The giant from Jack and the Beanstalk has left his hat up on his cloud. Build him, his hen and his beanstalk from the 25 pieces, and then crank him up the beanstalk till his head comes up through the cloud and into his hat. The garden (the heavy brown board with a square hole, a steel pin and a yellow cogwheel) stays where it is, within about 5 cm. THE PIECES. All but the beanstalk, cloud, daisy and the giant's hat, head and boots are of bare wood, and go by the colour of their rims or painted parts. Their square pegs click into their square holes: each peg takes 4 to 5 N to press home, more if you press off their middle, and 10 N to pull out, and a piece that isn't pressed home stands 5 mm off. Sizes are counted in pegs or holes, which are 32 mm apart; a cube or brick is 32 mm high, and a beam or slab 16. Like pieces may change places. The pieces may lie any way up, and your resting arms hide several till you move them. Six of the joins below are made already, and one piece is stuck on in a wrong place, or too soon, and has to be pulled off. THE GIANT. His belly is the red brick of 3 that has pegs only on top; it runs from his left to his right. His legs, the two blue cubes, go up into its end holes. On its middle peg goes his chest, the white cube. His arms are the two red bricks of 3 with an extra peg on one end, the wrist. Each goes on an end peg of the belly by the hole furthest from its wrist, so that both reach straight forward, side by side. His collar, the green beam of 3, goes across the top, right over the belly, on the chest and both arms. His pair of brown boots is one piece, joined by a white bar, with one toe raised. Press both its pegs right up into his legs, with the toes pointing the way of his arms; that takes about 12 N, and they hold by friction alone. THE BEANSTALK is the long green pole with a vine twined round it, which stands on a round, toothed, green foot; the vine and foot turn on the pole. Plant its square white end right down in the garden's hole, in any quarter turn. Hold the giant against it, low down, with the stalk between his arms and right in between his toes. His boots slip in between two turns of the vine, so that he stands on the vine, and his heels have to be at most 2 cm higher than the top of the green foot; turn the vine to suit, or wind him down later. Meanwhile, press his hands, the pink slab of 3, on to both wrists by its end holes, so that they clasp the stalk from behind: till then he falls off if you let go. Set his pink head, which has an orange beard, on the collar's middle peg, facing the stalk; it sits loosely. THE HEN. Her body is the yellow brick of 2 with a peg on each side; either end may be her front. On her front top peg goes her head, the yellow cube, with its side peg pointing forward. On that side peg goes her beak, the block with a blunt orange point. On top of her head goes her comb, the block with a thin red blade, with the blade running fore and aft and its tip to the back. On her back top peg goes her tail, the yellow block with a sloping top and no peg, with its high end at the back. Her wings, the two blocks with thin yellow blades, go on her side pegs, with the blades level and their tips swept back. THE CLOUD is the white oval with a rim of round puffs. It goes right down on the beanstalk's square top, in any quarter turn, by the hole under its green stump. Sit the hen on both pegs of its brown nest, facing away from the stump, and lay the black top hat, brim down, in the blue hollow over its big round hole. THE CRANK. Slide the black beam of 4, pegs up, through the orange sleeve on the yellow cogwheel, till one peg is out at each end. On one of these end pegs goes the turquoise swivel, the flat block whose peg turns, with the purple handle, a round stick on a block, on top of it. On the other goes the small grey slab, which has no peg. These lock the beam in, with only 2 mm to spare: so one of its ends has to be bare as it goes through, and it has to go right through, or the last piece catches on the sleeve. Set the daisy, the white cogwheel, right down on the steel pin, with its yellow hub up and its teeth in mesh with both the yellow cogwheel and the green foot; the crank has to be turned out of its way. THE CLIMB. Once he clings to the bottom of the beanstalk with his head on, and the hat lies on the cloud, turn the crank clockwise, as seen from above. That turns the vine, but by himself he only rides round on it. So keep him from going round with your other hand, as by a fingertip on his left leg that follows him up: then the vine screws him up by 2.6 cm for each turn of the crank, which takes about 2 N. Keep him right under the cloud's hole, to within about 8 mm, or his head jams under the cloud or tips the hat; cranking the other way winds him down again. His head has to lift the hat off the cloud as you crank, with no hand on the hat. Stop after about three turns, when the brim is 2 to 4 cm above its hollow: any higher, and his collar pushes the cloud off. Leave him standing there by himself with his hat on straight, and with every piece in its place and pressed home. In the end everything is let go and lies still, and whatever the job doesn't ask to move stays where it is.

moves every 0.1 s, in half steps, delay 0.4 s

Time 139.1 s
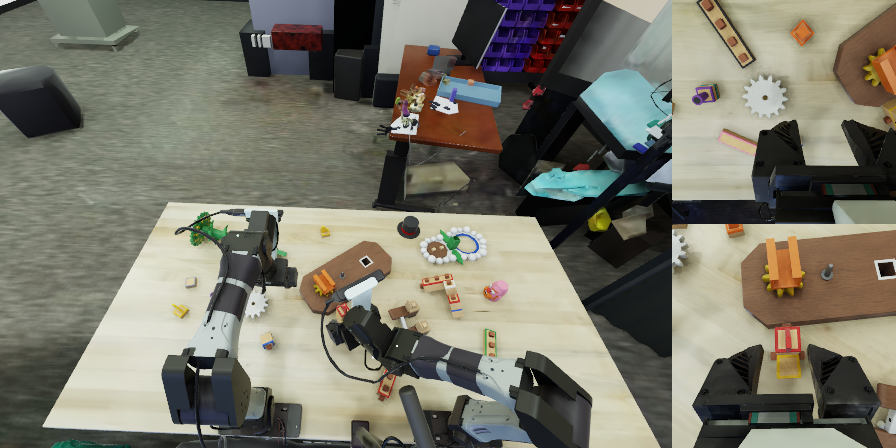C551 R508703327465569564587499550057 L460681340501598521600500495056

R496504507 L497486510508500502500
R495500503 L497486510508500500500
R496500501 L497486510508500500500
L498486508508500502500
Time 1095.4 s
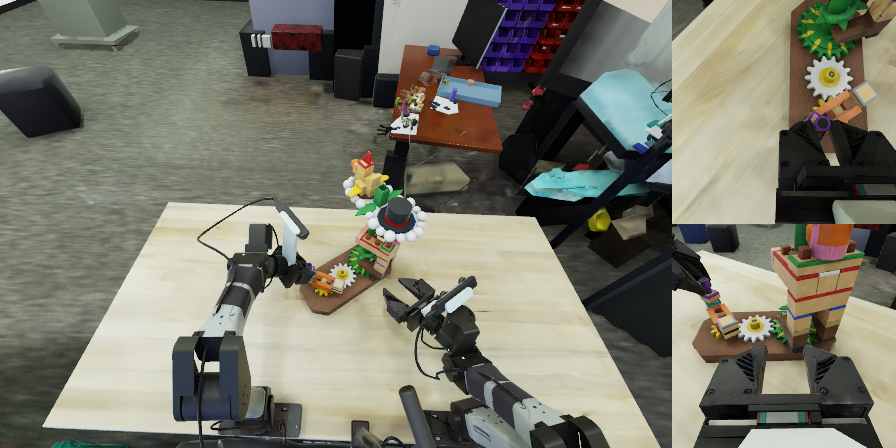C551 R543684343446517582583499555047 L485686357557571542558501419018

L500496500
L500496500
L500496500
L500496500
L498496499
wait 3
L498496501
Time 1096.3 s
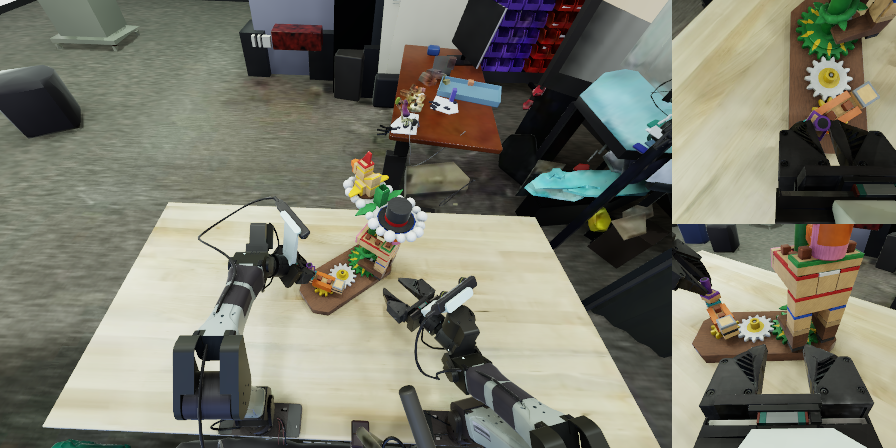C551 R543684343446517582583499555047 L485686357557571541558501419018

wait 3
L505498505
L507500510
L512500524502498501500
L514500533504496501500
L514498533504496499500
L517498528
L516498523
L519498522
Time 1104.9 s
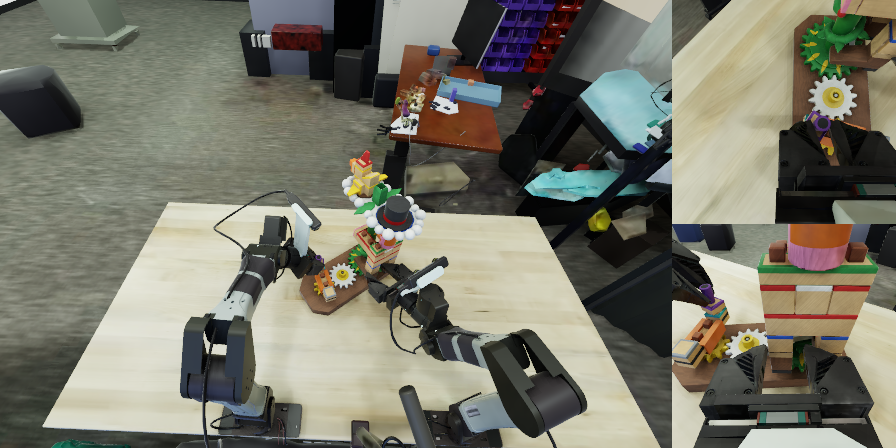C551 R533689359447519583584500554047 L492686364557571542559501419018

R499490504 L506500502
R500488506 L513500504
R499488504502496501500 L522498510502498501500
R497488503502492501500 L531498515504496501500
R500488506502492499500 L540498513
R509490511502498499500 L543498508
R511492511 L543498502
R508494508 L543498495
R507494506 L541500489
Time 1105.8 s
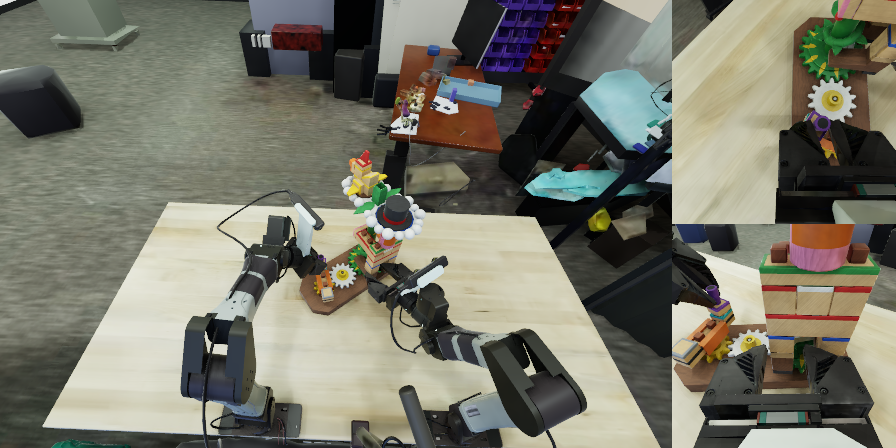C551 R532689359445518582583501556047 L494686364556571543559502419018

R507494506 L538498482
R507496506 L532498476502498501500
R507496504 L527498472
R507496504 L522498465
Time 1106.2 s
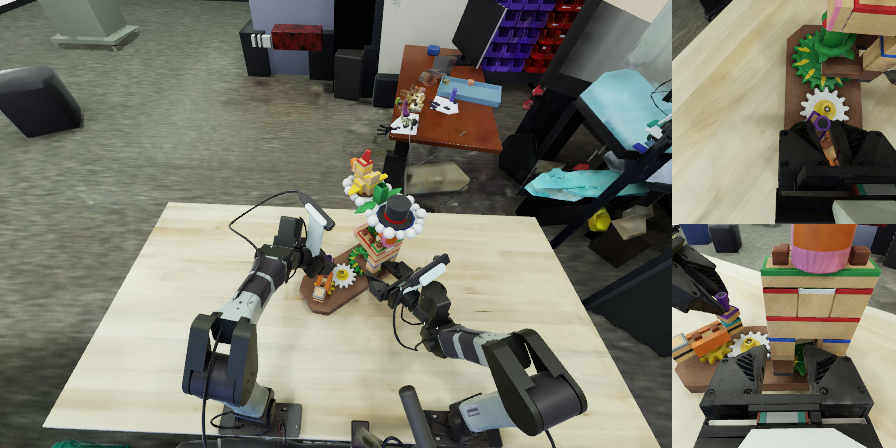C551 R532688359444518581582501557047 L500686364556571542559502419018

R507496504 L520498458500498500500
R507494504 L516500450
R509494505 L511500447
R509494505 L503500445496500499500
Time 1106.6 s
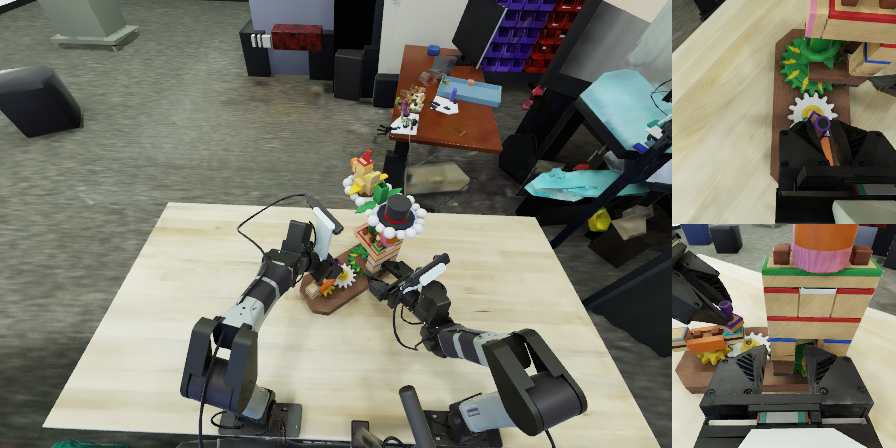C551 R532687359444517581582501557047 L505686360556571543559502419018

R507494504 L497502445
R510494503 L490502445
R510494503 L485504444496500501500
R510494503 L480504447494502500500
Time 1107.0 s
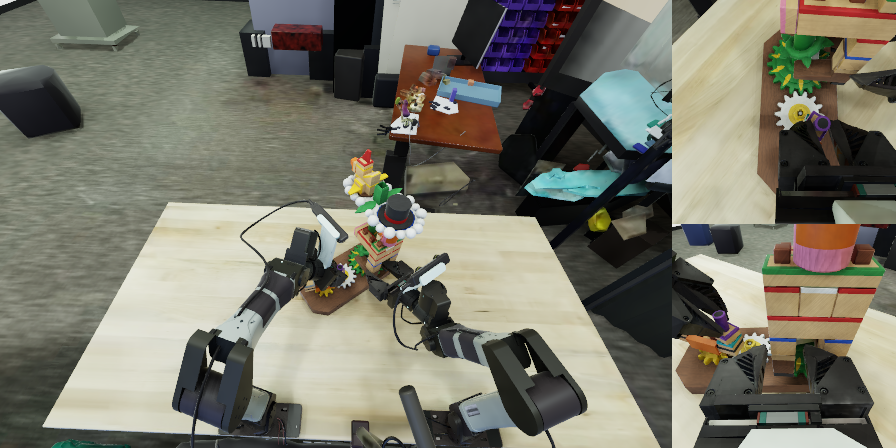C551 R532687359444517581582501557047 L508686354557570543558502419018

R510494503 L475504447494502500500
R510492503 L472504451494504500500
R510492503 L466504449494504500500
R510492503 L463504454496504501500
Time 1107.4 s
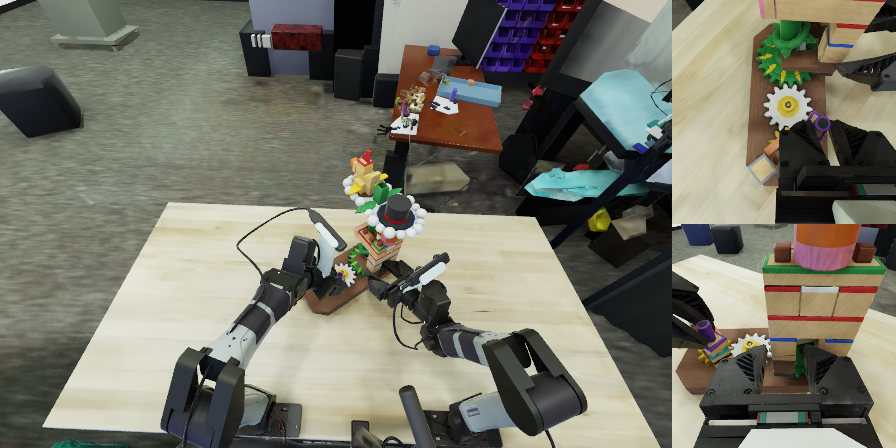C551 R532687360443517581582501557047 L507686348558570542558501418018

R510492501 L461502462498504501500
R510492501 L459502470
R510492501 L458502478
R510492503 L456500486
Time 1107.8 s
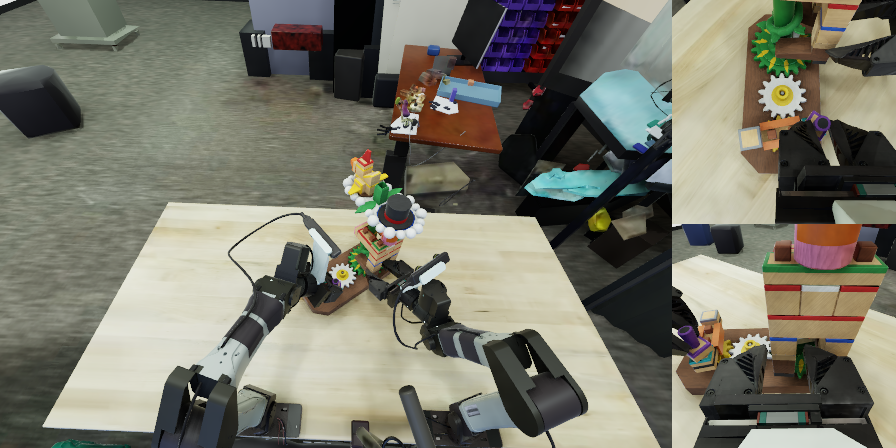C551 R532687360443517581582501557047 L504686343559570541558500418018

R510492503 L454500493
R510494503 L462500496
R510494503 L464500502502500507500
R510494503 L467500507504498507500
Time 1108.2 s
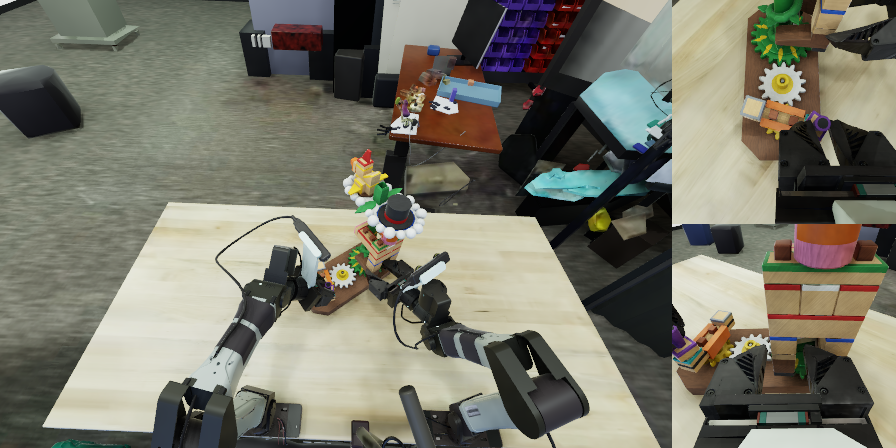C551 R532686360443517581582501557047 L499686341560569540557498418018

R510494503 L466500511502496509500
R510494503 L467500514502494509500
R510494503 L471498515502494509500
R510492503 L470498519502494509500
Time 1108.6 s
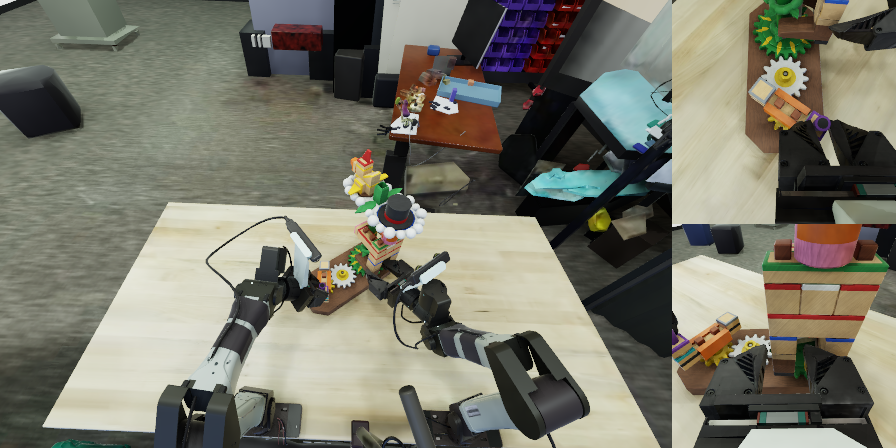C551 R532686360443517581582501557047 L495686340561569539555497417018

R510492503 L469500520504494509500
R507492504 L466500524504492509500
R505492504 L469500522506492510500
R505492505 L471500523506492510500
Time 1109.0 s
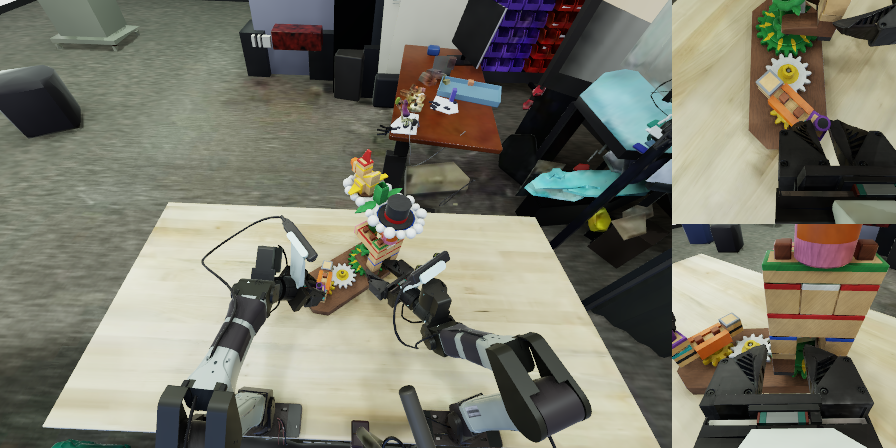C551 R532686359443518580582501557047 L493686341561569539555497417018

R505492504 L476500520506494510500
R505492504 L476500520506494510500
R503492503 L476500520506494510500
R503492503 L476500520506494510500
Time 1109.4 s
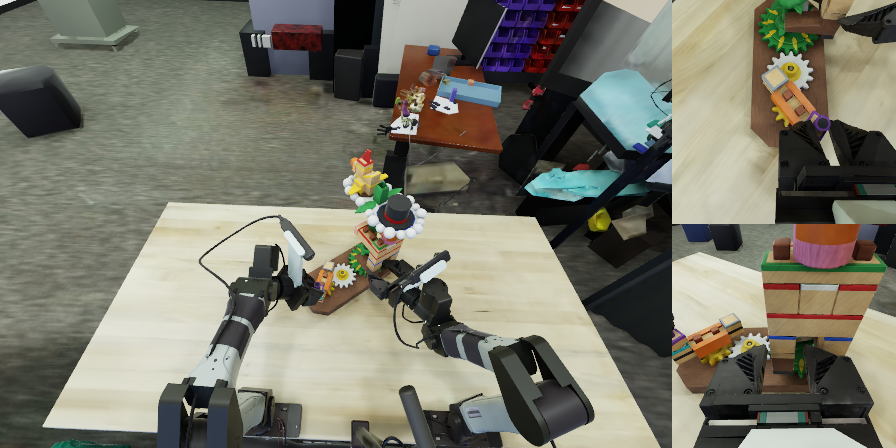C551 R532686359444519581582501557047 L491686341562569538556496417018

R505492504 L478500521504492509500
R505492505 L478500519504492509500
R505492504 L478500519504492509500
R503492505 L478500519504492509500
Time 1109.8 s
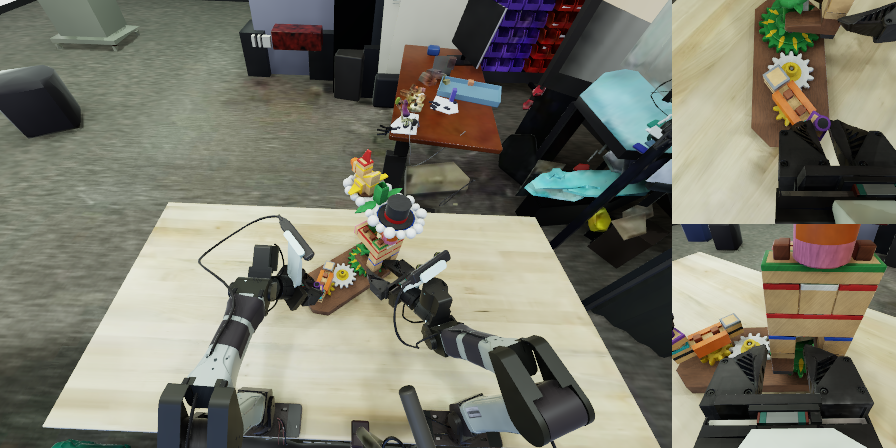C551 R532686359444519581582501557047 L491686341562569539556497417018

R503492503 L478500519504492509500
R503492503 L478500519504492509500
R503492503 L478500519504494509500
R503492503 L481500517504494509500
R503494503 L488500513504496507500
R503494503 L493500509505498505500
R503494503 L494500507
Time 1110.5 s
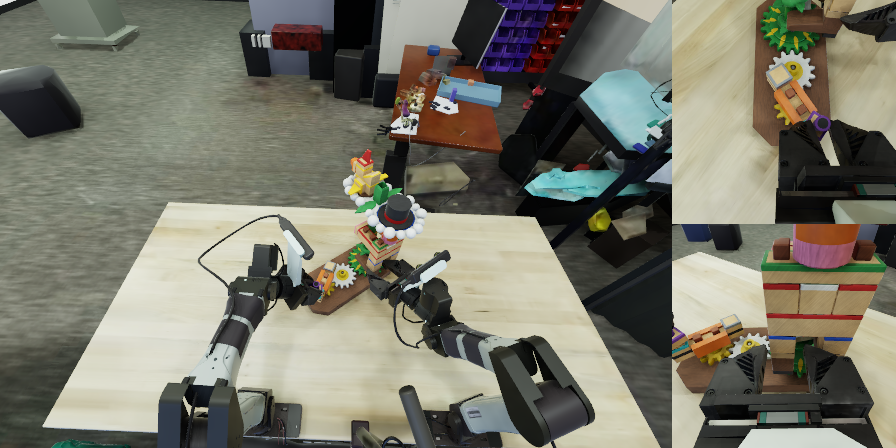C551 R532686359444519581582501557047 L490686342560570539556497418018

R503494503 L496500507
R503494503 L496500507
R503494503 L496500507
R503494503 L496500507
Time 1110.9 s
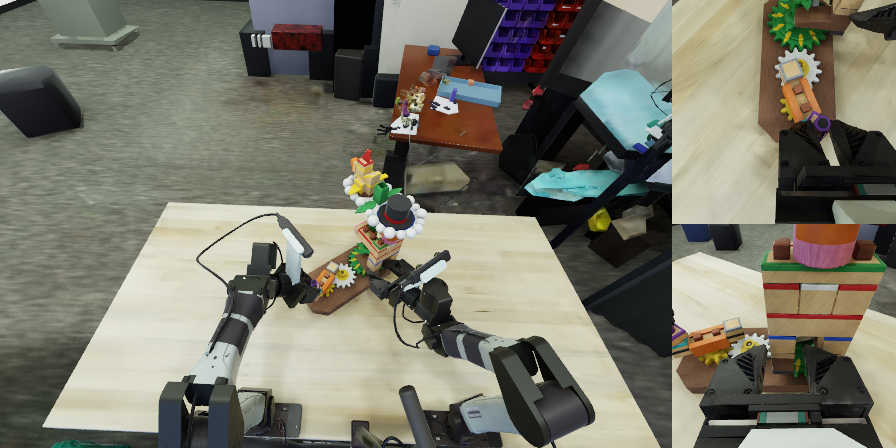C551 R532686359444519581582501557047 L489686343558571540558498419018

R503496503 L496500507
R501496502 L496500507
R501496502 L496500505
R501496502 L497500503
R501496502
R501496502
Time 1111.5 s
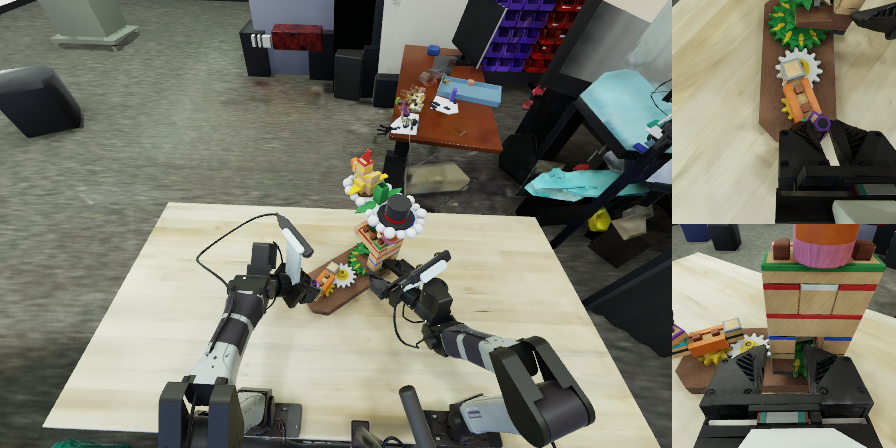C551 R533685360444519581582500557047 L489686343558571540558499419018

R501496502
R499496502
R499496502
R498496501
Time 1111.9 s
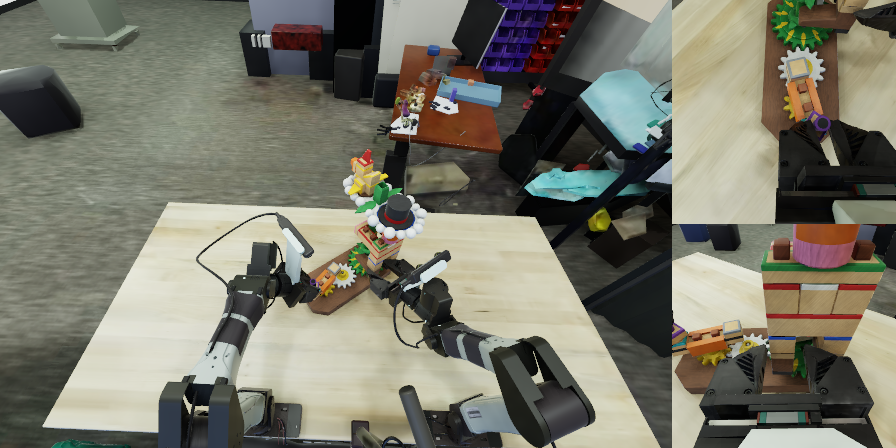C551 R533685360445519581583500556047 L488686344557571541559500419018

R498496501
R499496502 L497500503
R499494502 L494500507
R499496502500498500500 L489500518
R498500499498498499500 L485498525501502498500
R498498499 L484498535
R496496499 L487498538
R494498498 L494498536499502498500
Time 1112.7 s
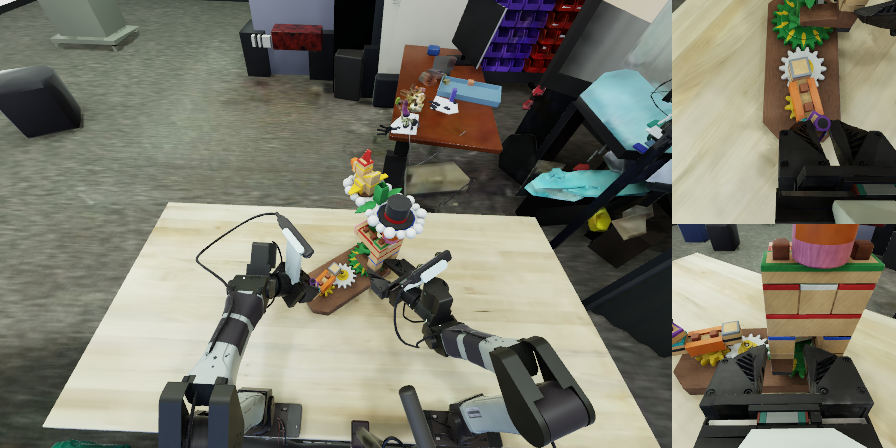C551 R533685360445519581583500556047 L488686344557571542559501419018

R495498496 L499498535
R493500494 L502498536
R493500494 L506498539499500498500
R493500494 L510498538
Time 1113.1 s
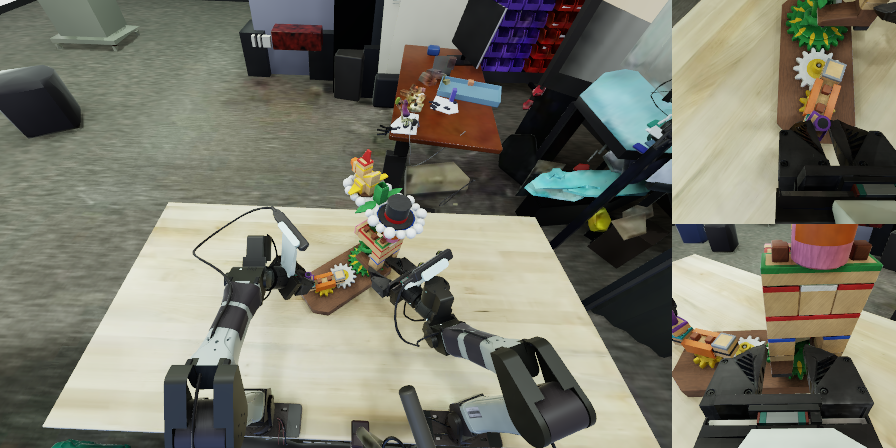C551 R534684361446519582583500555047 L484686350556571543559502420018

R493500494 L514498537
R493500494 L523498538
R493500496 L527498539
R493500496 L530498535500496500500
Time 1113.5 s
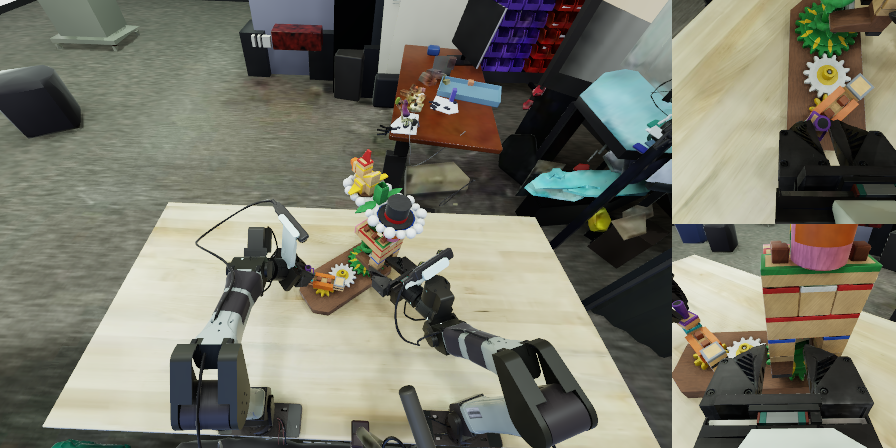C551 R534684361446519582583500555047 L484686356556571543559502419018

R493500496 L532498534
R491500493 L536498529
R491500493 L539498525
R491500493 L542498520
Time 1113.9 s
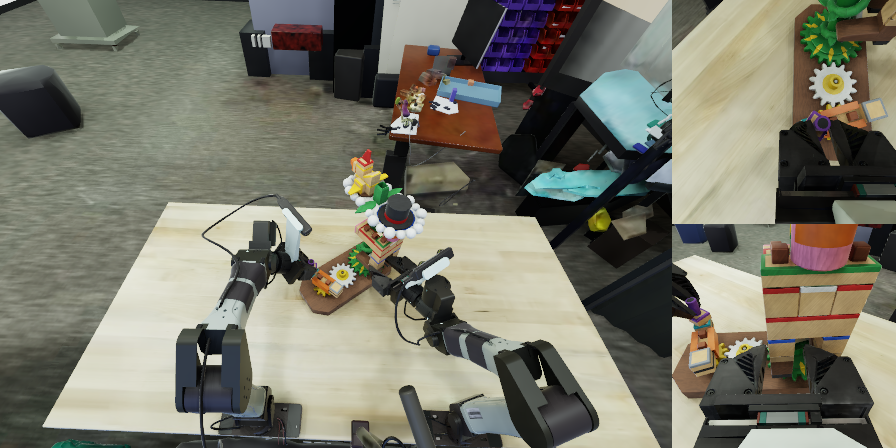C551 R534683361446518582583500555047 L487686361556571542559502419018

R491500493 L546498515
R491500493 L547498509
R491500493 L551498504
R491500493 L551498496
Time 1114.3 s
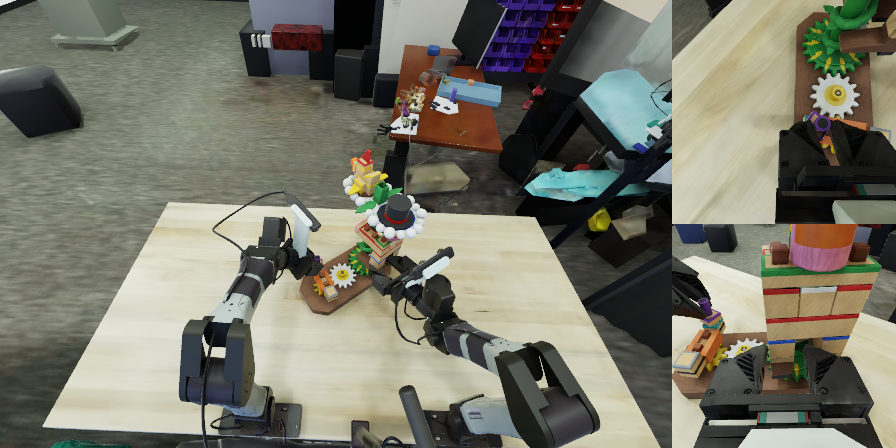C551 R534683361446518582583500555047 L491686364555571543560503420018

R491500493 L553498488498500493500
R491500493 L552500479496502493500
R491500493 L552500471496502493500
R491500493 L546500461496502493500
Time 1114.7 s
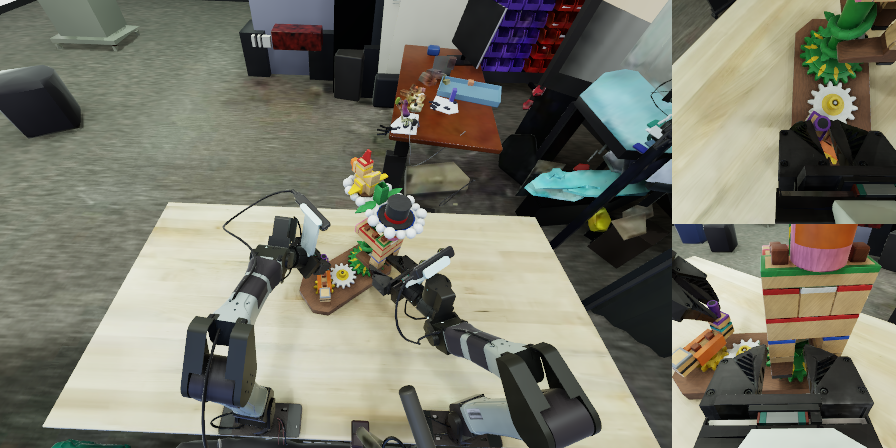C551 R534682361446519582583500555047 L496686365553572545561505421018

R491500493 L544500454496504493500
R491500493 L540502447494504492500
R491500493 L537502436492506492500
R491500493 L533504426490506491500
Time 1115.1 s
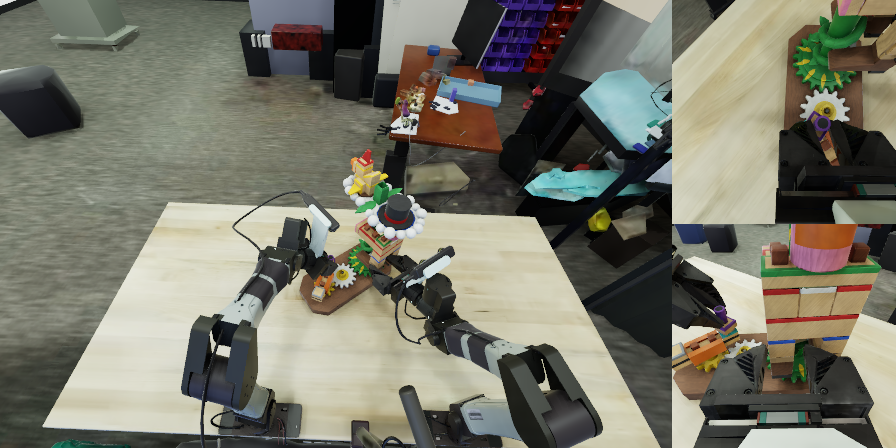C551 R534682361446519582583500555047 L501686364553572545561505421018

R491500495 L527504420486508492500
R491500495 L517504416483508493500
R491500495 L508506413481506493500
R491500493 L500508411481506495500
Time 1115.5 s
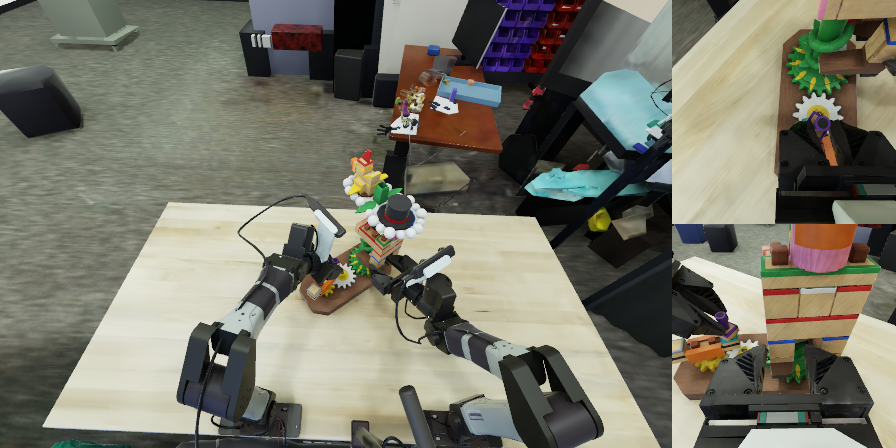C551 R534681361446519582583500555047 L504686361553570548561508421018

R491502493 L492508417481504495500
R491502493 L488508430482502497500
R491504493 L485506444486500498500
R491504493 L482506451488500499500
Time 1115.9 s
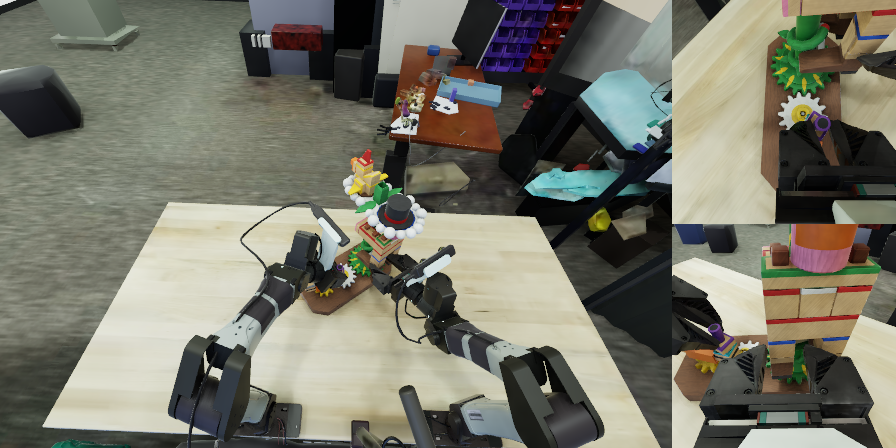C551 R534680361446518582583500555047 L508686354556569546559507419018

R491506493 L481506457488500499500
R491506493 L480506461490500499500
R491504493 L479504465492498500500
R491504493 L476504468494498500500
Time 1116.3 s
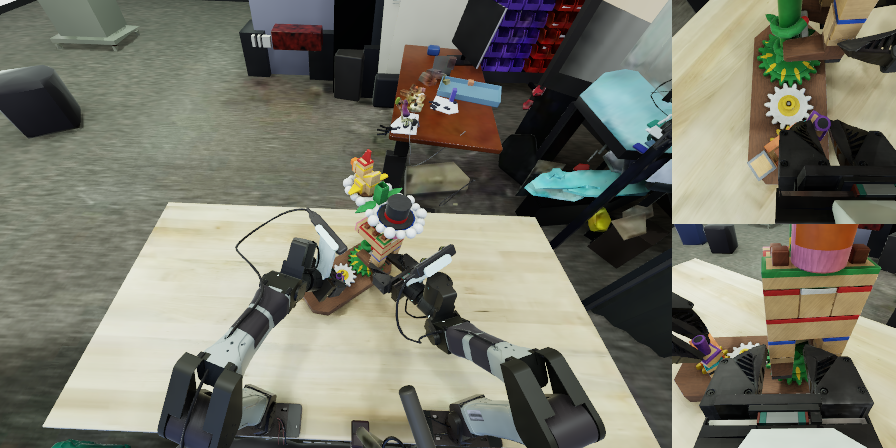C551 R534680361446518582583500555047 L507686348557569544557504418018

R491504493 L479504471494498500500
R491504493 L482504476494498500500
R491504493 L486502482
R491504493 L488502482
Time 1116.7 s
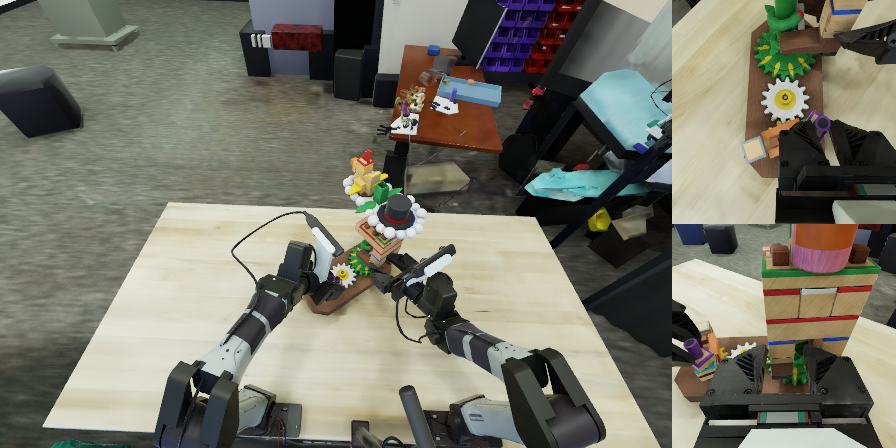C551 R534679361446518582583500555047 L505686345558570543558503418018

R491504493 L488504482
R491504493 L488502482
R491504493 L488502482
R491504493 L488502482
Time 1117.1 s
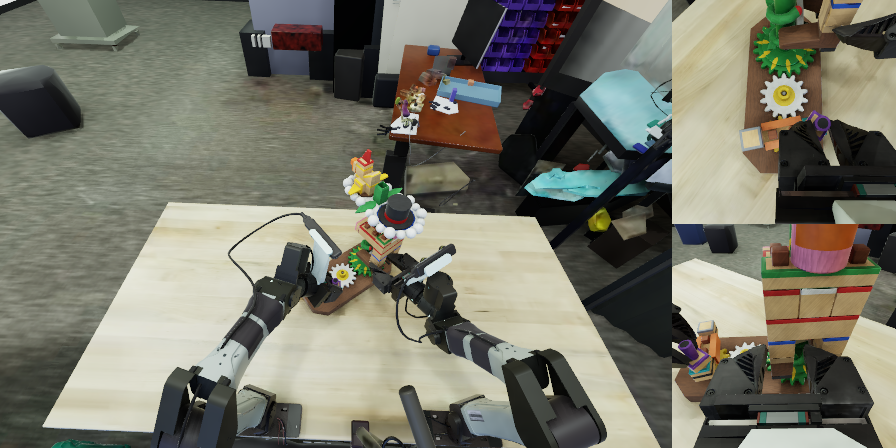C551 R534679361446518582583500555047 L504686344558570543558502419018

R491504493 L488502482
R491504493 L488502482
R493504496 L490504485
R495506496 L496502491
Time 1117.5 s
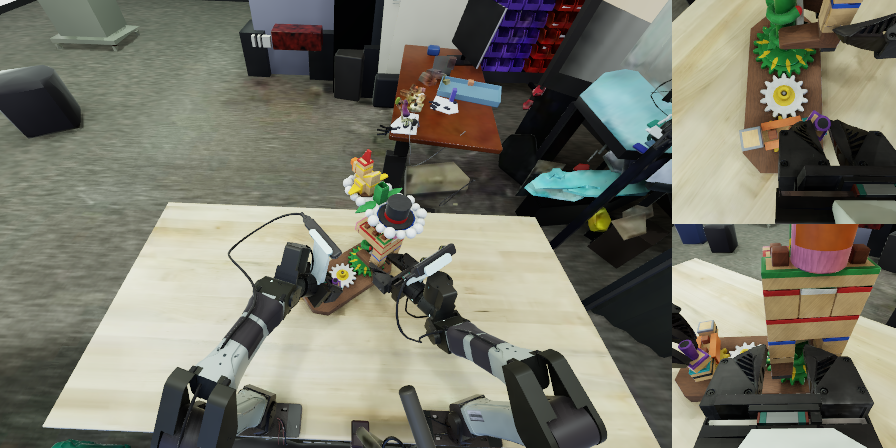C551 R534679361446519582583500555047 L504686344558570543558502419018

R495506496 L502502494
R495506496 L504502495
R495506496 L504502495
R495506496 L504502495
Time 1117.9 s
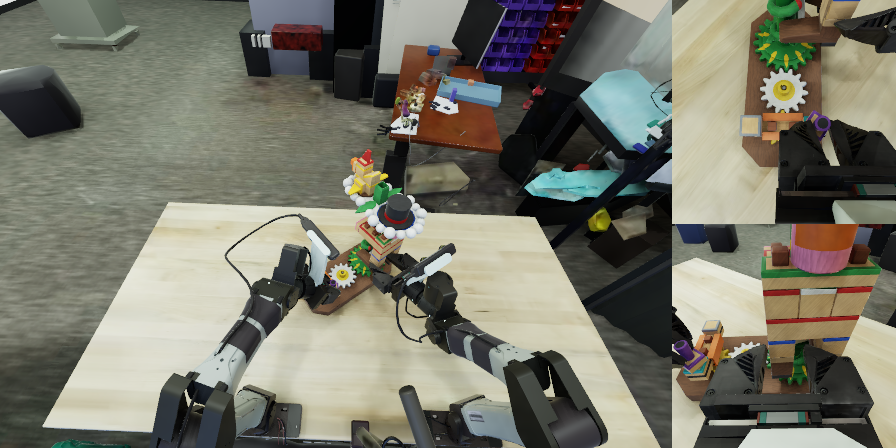C551 R534679361446519582583500555047 L502686343557571542559501419018

R495506496 L504502495
R495506496 L504502495
R497506497 L504502495
R497506497 L503502497
R496506499 L503502497
R498506499 L503502497
R498506499 L503502497
R498506499 L503502497
R498506499 L503502497
R497504497 L498502493
R497504497 L490502491
R495504496 L483502481498506499500
R497504497 L477504471495510496500
R497502495 L472504475497508497500
R497502495 L470502481497508497500
R497500497 L470502489497506497500
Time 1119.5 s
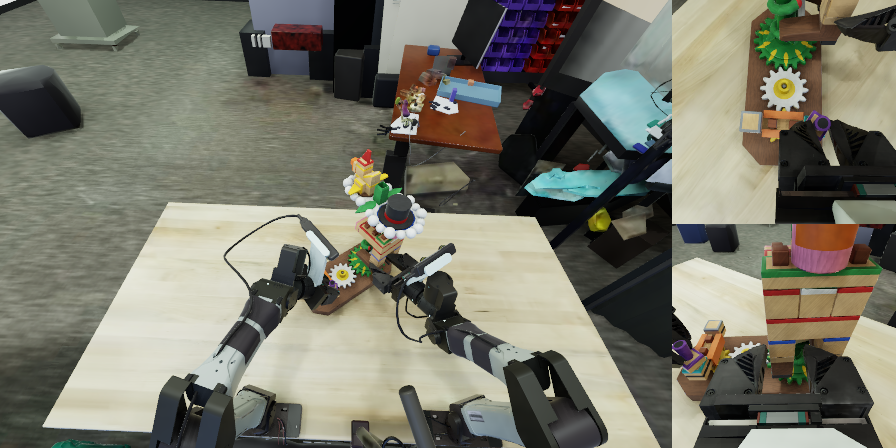C551 R534679361445519581583500556047 L501686342557571543559501419018

L470502496497506497500
R498500499 L470500504
R500500500 L470500512498504499500
R500498500 L471500521
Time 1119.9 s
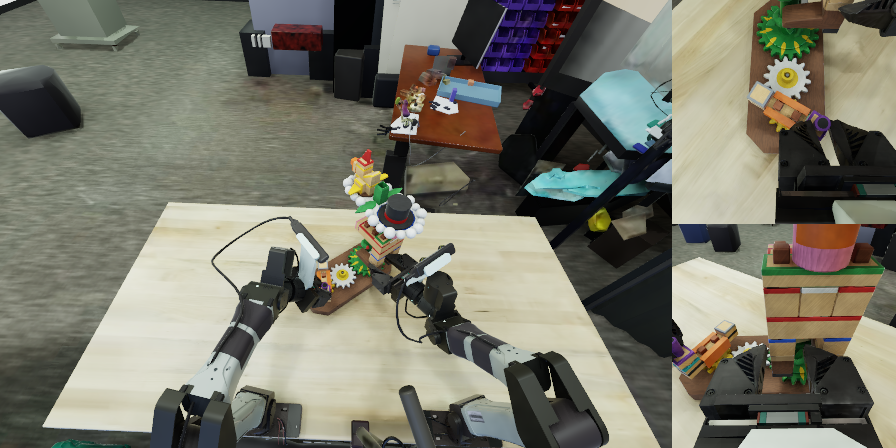C551 R533679360445519581583500556047 L496686341557570542558501419018

L473498528498502499500
R502498501 L475498537
R502498501 L477498544499500502500
R502498501 L482498551
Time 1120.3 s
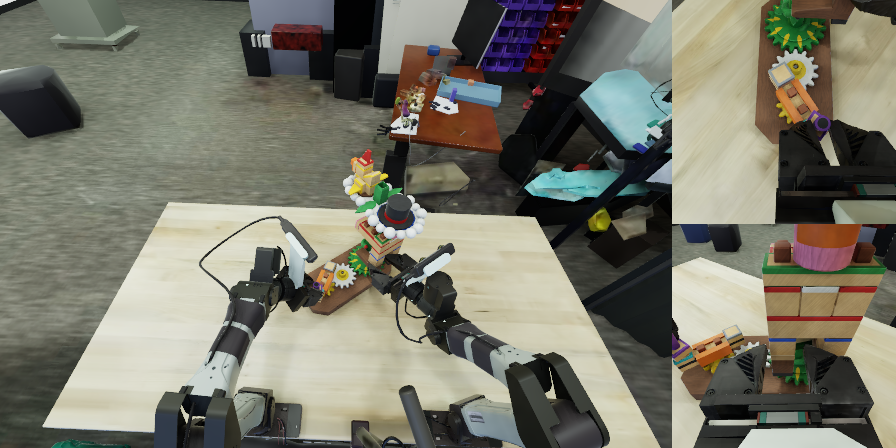C551 R533679360444519581582500557047 L490686341558570542558501419018

R502496501 L486498556
L492498560504500501500
R502496501 L496498559
R501498502 L504498559
